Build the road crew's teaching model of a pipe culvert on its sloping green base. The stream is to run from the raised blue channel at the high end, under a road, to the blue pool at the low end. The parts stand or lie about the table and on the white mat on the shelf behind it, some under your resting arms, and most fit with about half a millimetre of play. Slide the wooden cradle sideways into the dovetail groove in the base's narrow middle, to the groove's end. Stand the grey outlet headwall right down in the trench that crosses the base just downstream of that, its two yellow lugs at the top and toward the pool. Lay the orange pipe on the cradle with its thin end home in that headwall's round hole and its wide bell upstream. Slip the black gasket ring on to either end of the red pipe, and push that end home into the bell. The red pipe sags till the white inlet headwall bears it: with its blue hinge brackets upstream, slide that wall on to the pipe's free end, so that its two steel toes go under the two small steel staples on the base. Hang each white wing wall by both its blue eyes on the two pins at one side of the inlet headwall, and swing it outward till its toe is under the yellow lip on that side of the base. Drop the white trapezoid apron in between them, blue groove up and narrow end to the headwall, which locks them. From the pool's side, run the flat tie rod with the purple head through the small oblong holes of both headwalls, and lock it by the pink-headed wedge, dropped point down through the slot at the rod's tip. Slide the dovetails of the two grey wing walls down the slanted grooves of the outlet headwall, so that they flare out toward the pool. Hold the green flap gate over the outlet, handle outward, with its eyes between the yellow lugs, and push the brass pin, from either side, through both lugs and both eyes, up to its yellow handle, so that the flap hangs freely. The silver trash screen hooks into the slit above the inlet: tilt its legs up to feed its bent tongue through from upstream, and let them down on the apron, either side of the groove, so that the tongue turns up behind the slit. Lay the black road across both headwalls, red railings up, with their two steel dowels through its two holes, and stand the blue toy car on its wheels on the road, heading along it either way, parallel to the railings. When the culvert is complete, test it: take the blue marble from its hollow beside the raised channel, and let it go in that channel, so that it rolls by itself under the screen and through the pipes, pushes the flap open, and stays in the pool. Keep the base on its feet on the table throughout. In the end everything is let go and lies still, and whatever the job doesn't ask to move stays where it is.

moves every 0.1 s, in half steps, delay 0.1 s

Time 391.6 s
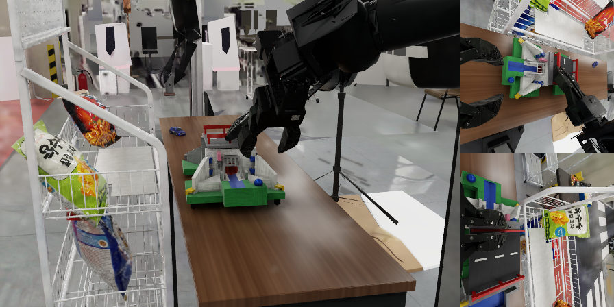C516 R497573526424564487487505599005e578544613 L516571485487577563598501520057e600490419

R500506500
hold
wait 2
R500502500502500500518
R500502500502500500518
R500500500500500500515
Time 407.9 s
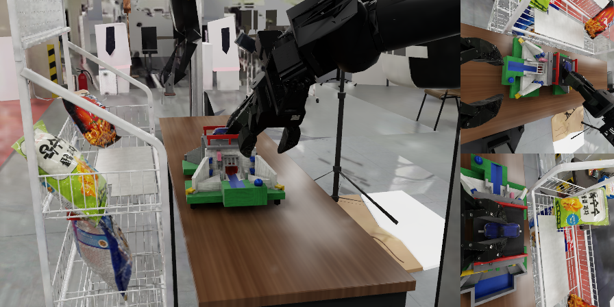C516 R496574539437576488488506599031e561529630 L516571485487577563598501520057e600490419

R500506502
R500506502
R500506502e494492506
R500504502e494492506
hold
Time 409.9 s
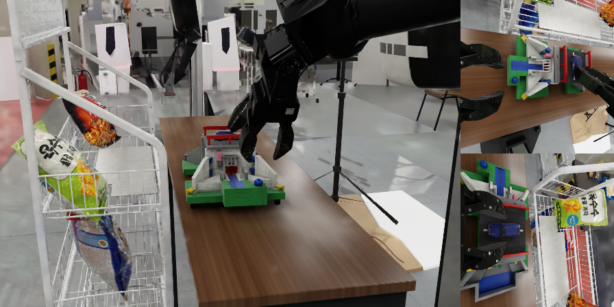C516 R499570541438577487486506599048e560525634 L515574487490588546599504513044e594488421

R492476562492478496500 L500514522474514500500
R488490568494482496500 L500512516478512500500
R494494562494480496500 L500514514478510498500
R496498566494476494500 L498516514474510498500
R492500568496482496500 L500516516478512500500
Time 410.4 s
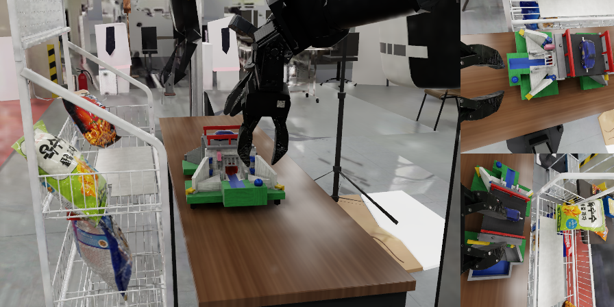C516 R497565555445578470468514594048e564509653 L515578490494597526600505502044e582487428

R490500568496482496500 L500516518478512498500e460504536
R494504570494478494500 L500522512474510496500
R488502572496482496500 L500520518480512498500
R490502570496482494500 L502522512478512498500
R492504572496478494500 L496522508474510496500
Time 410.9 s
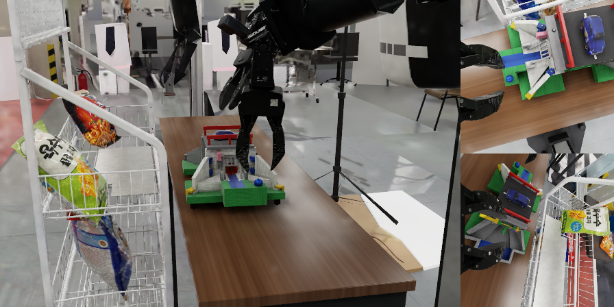C516 R497565572458578454449522583048e571491666 L514583493498600504600502491044e571486439

R486502572498482496500 L498520514478510496500
R488502568496482494500 L496512504488506498500
R490502564494482494500 L498504498
R488502564496486496500
R492502542498490498500
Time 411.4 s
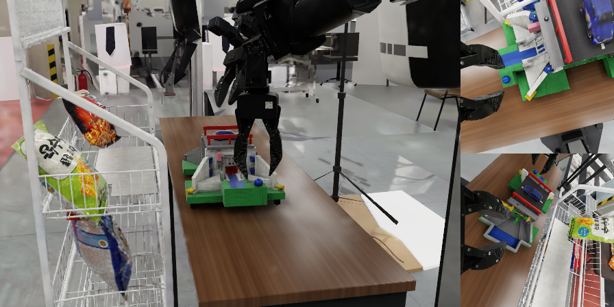C516 R495566587470578444437528573048e575483669 L514586495500600494599499486044e565486446

R494510530498494498500
R498514524498494498500
R498516524500494498500
R498514520498494498500
R498512514
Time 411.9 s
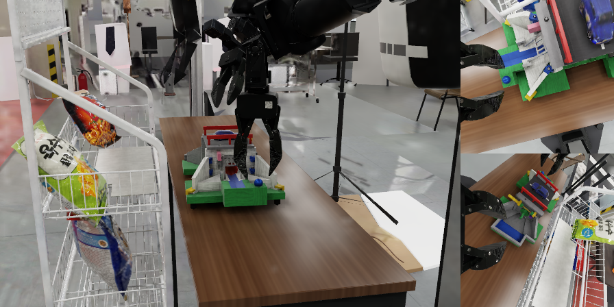C516 R494568594476577441433530567048e575482669 L514586495500600494599499486044e565486446

R498512512500498498500
R502512510500496498500
R500510512498496498500
R498510512
R498508506
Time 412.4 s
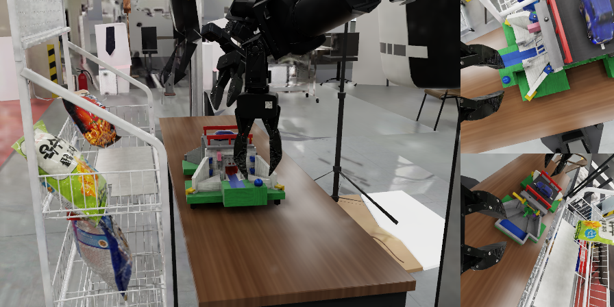C516 R493570597478577440431532565048e575483669 L514586495500600494599499486044e565486446

R502504500
hold
hold
L500506500
L500512500
L502516500
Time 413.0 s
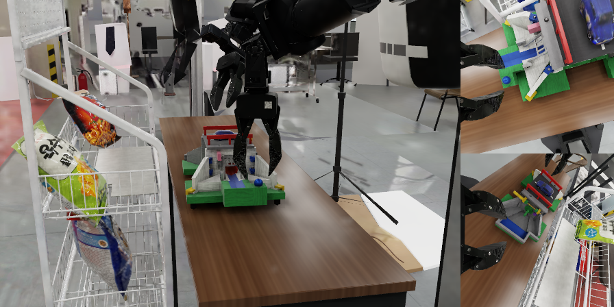C516 R493570598478577440431532565048e575484669 L514586495500600494599499486044e565486446

L504518500
L502518500
L502512500500500500460
L502506500500500500460
L502504502500500500467
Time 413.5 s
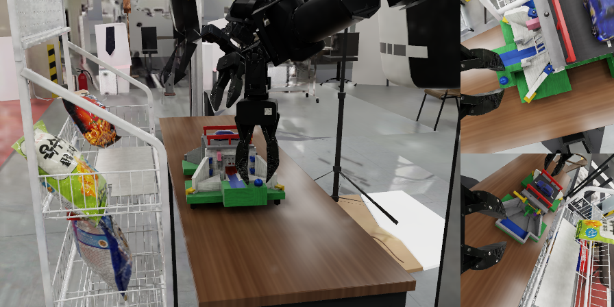C516 R493571598479577440431532565048e575484669 L514589495500600494599499486018e565488447

L500502502502500502483
L500502502502500502483
L500502502500500500483
hold
hold
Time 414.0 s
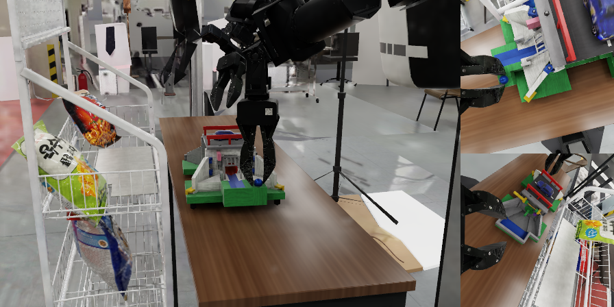C516 R493571598479577440431532565048e575484669 L514589495500600494599499486018e565487447

hold
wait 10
L480478502
L460452502
L456464500
L466492500
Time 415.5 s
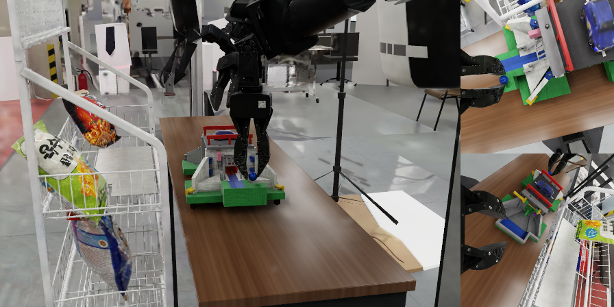C516 R493571598479577440431532565048e575484669 L510584495500600494599499486018e564486448

L482510500
L488512500
L490510500
L490510500
L490508500
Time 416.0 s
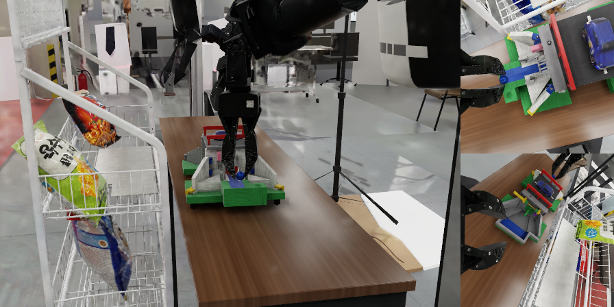C516 R493571598479577440431532565048e575484669 L504585495500600494599500486018e562486451

L490508498
L496506498
L500504498
hold
hold
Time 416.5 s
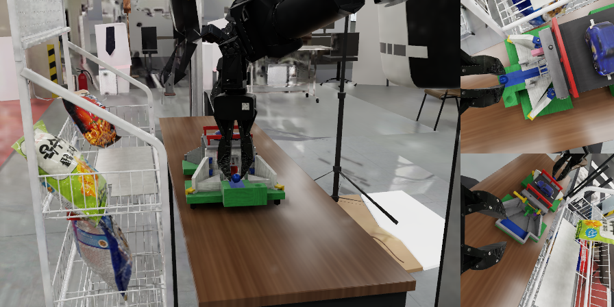C516 R493571598479577440431532565048e575484669 L503587495500600494599499486018e561487452

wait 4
L502504500
L502508500502500500490
L502512498
L500512496502498500490
L498506498
hold
hold
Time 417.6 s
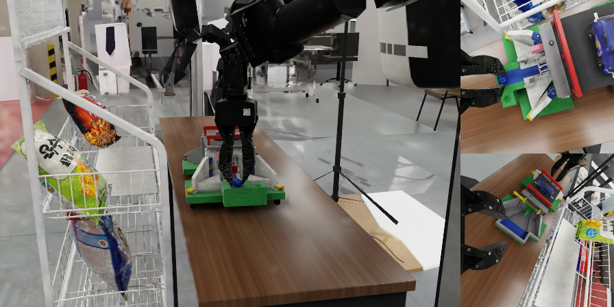C516 R493571598479577440431532565048e575484669 L503589495500600495599499486018e562488452

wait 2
L500500500502500500518
L500500500500500500518
L500500500500500500516
L500500502500502500507
hold
